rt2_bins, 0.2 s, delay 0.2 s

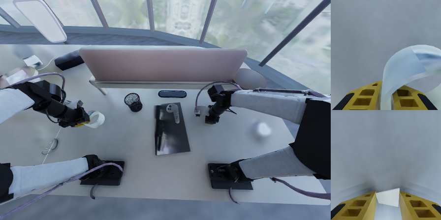R 280 -258 12, 0 -1 -100, 97 -23 1, 26. L 212 425 100, 1 -1 -100, 47 -88 1, 8. Camera 57 1 560, 45 1 -89, 2 -100 0

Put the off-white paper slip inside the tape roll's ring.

0 128 128 128 128 128 128 196 129 111 130 128 128 128 247
